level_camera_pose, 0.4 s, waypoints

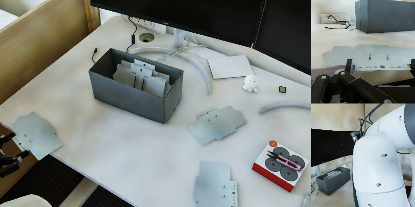R -431 909 651, 74 0 67, 67 -1 -74, 88. Camera 915, 0 74 67, 100 0 0
R392727413574500567567499426088

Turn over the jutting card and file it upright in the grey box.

R392727412575500567567499425088
